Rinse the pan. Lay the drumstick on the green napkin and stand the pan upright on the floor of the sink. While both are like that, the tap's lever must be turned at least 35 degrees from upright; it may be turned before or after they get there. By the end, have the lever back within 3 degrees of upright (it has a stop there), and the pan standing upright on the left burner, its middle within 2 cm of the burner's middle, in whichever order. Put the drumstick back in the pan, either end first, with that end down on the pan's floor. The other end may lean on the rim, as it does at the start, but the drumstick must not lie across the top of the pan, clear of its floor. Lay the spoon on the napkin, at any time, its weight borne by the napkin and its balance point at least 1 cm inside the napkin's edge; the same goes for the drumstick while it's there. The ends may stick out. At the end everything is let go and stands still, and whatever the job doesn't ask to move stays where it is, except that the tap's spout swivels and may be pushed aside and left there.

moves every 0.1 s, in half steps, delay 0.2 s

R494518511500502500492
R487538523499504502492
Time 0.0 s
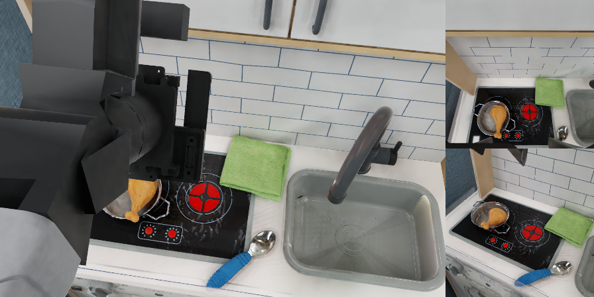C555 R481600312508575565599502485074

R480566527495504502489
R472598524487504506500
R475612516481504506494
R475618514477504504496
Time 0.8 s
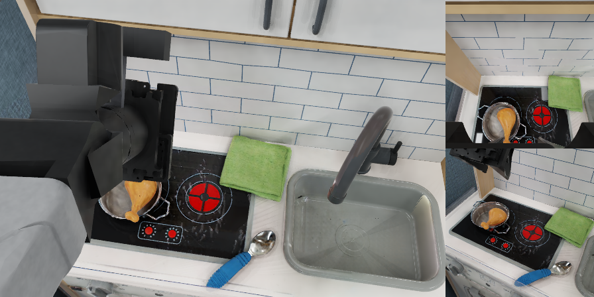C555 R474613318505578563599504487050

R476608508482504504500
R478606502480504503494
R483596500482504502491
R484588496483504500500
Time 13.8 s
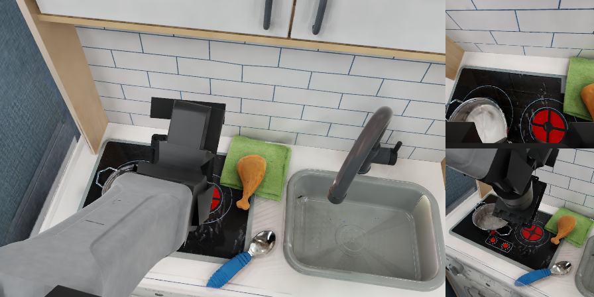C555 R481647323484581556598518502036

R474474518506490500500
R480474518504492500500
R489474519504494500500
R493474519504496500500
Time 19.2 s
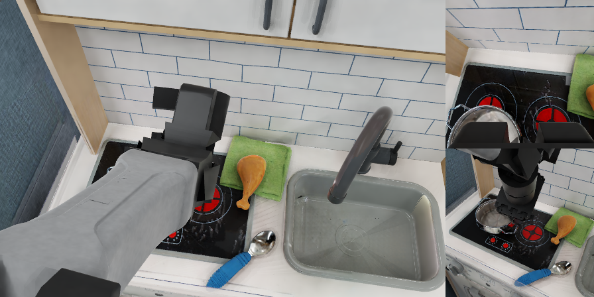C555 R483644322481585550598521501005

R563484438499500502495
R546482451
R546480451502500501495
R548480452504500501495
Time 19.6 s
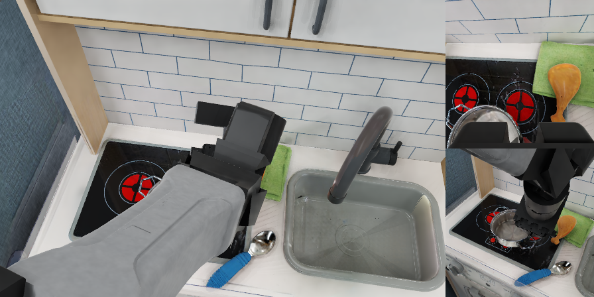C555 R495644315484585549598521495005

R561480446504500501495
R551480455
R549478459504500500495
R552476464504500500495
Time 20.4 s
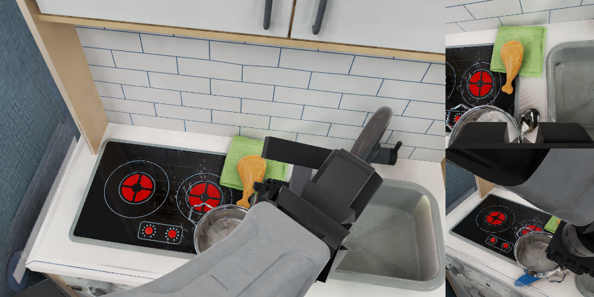C555 R514644302488586550597521487005

R573488476503504503495
R558490477
R561490480501504503496
R562488482501502503496
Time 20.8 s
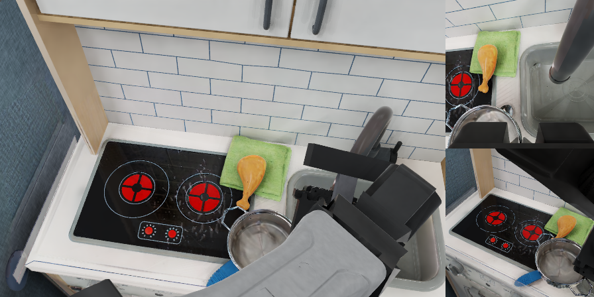C555 R525642299491585552596521483005

R578488484501504503495
R561488484
R561488480501504503495
R560488482500504504495
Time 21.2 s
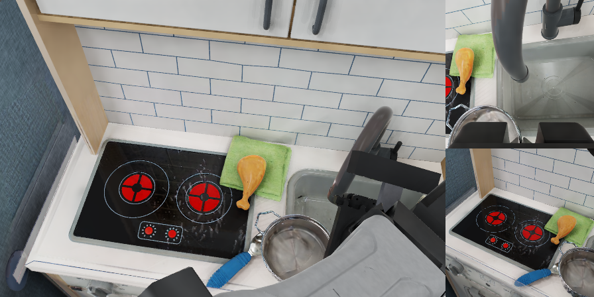C555 R536642297493585552596521479005

R575490481502506505495
R559490484503506503495
R559490484501506503495
R560492488500506504495
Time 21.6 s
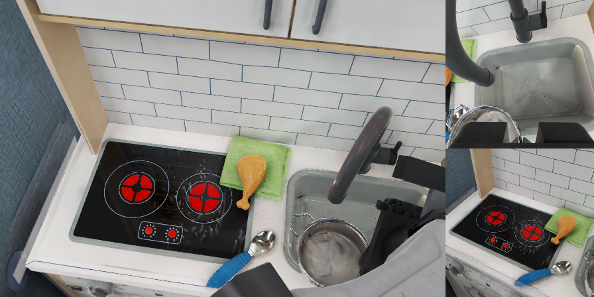C555 R548642295495585552595521475005

R573492493500506504495
R576494509503510503495
R568496523504512501495
R544496525504508501495
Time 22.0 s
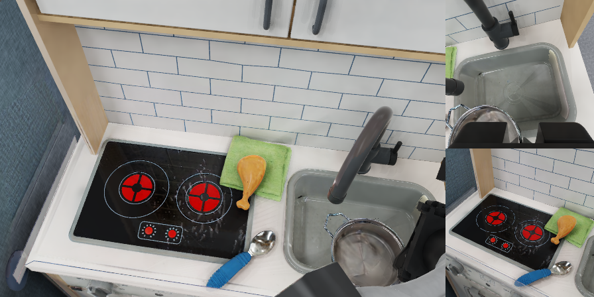C555 R559642295497585552594520471005

R525504541504508501495
R515512559504506501495
R512514564503504499495
R514528571505504493495
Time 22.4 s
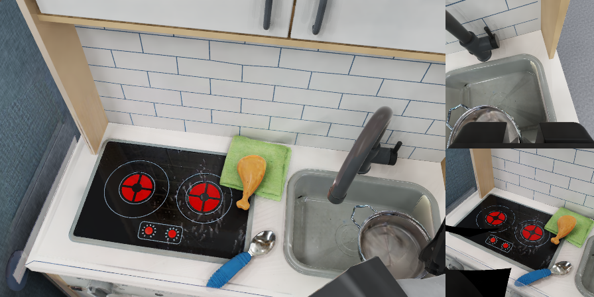C555 R567643299500585553593520468005

R517538568507506488495
R523538558509506486496
R512554547509506488495
R498574533505506493495
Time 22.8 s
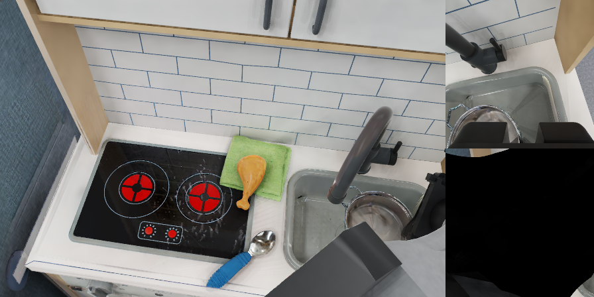C555 R565648309499584554593521470005

R491580524501506496495
R484584515497504501495
R480580508497504503495
R490556503
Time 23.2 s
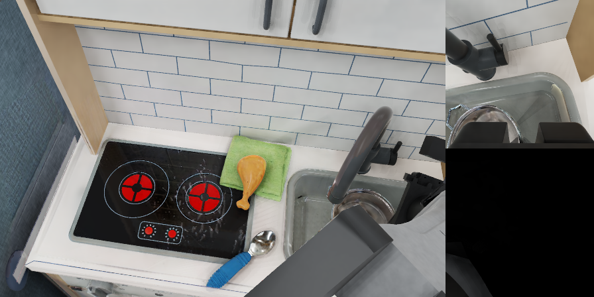C555 R563658315500583555593520470005

R497542501498504499495
R504530501500504500495
R508520503
R506516502
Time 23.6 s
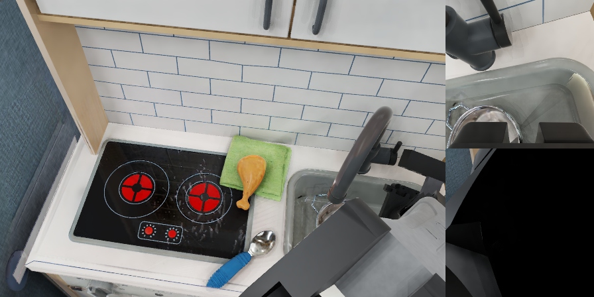C555 R559667315497585553593522470005

R504512501501504498515
R506508502501504498515
R504508500501504498515
R503510499
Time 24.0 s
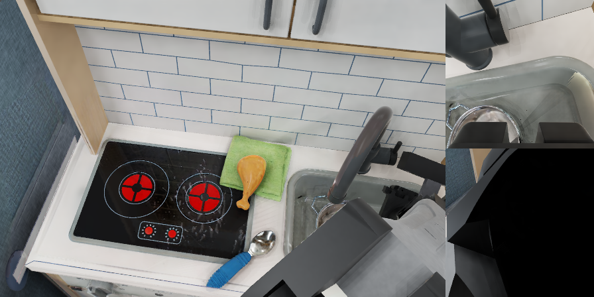C555 R559668315497585553593522470014

R503510499
R503508497
R501508496
R503482499507500498500
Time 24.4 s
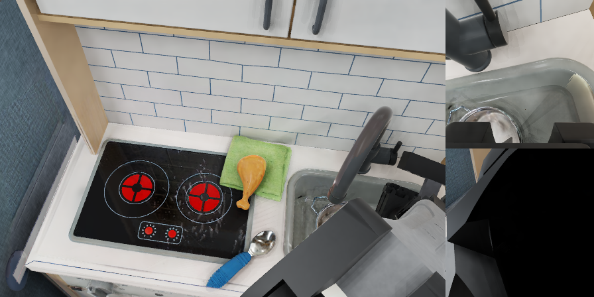C555 R560669316498584554593522469021

R504460501516496497500
R509426503523496496500
R518386515533494493500
R531356533538496489500
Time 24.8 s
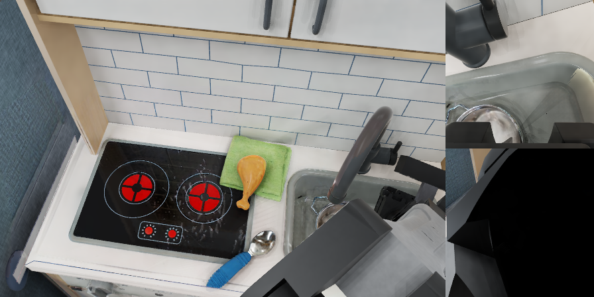C555 R558670315498584554592523469021

R534366534535498487500
R538360546537498486500
R539356572540496485500
R537372563533496485500
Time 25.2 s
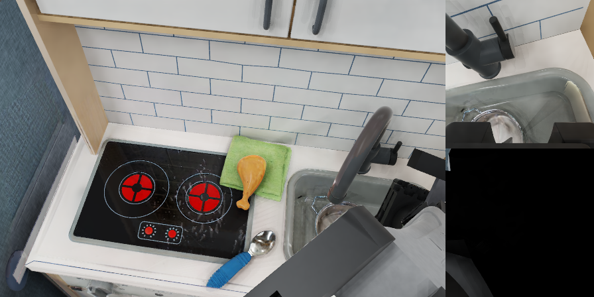C555 R560662317498578563593525472021

R545354587539496480500
R533378566532496482500
R522396551525496486500
R510420531519494490500
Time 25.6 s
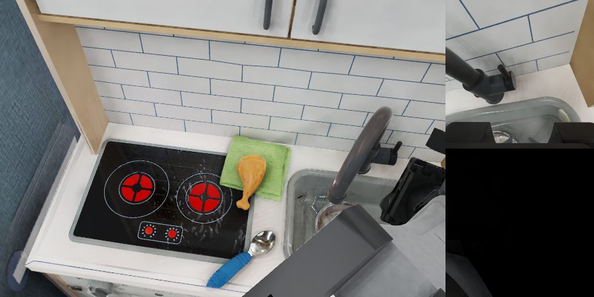C555 R565653325501570571593525474021

R508430520514496492500
R509432516514496492500
R511432517512496492500
R512434515512496492500
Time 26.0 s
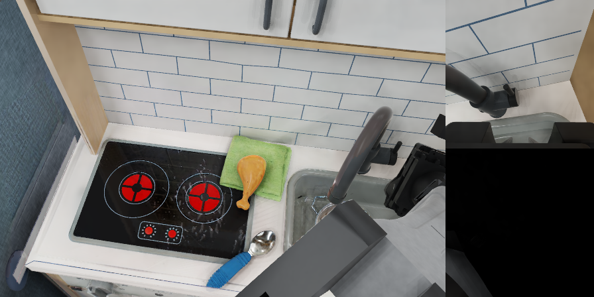C555 R565651328502567574594525475021

R509442510510498491500
R503460503506498496500
R499486497
R497508497
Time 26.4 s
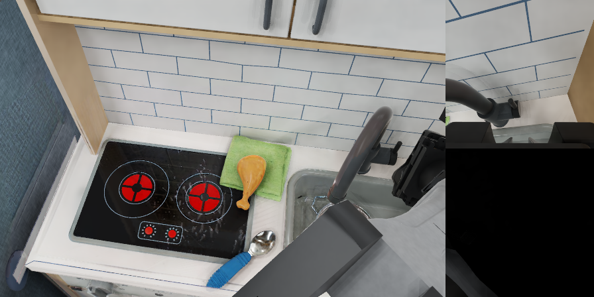C555 R567643331503563577595522478021

R496522494
R496522494
R496520494
R495520496
R495520496
R496520494
R496520494
R495518496
R495518496
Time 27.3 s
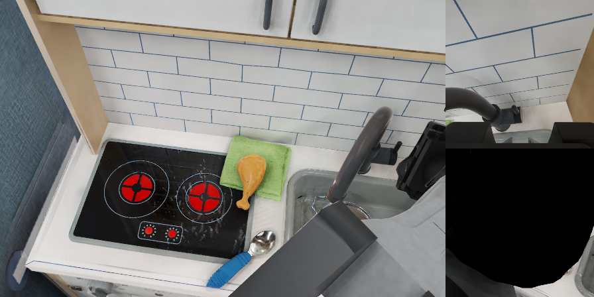C555 R567640332504562579595521479021

R497516497
R499516497
R499516497
R499514497
